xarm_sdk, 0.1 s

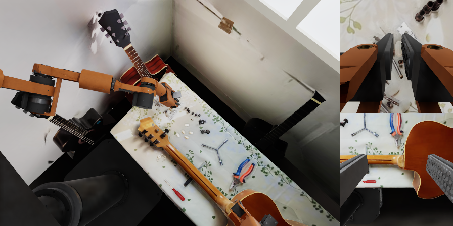R 377 -401 311, 24 2 -97, -1 -100 -2, 72. L 543 40 21, 27 -19 -94, -58 -81 0, 10. Camera 318 -137 979, 17 17 -97, 70 -71 0
right.set_servo_cartesian([377.5, -400.9, 310.9, -178.8, -14.1, -0.7])
right.set_gripper_position(843)
left.set_servo_cartesian([542.9, 39.6, 21.5, -179.7, -19.1, -35.8])
left.set_gripper_position(118)

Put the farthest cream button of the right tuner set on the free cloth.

right.set_servo_cartesian([377.5, -400.9, 310.9, -178.8, -14.2, -0.7])
left.set_servo_cartesian([542.8, 39.7, 21.4, -179.7, -19.1, -35.8])
left.set_gripper_position(0)
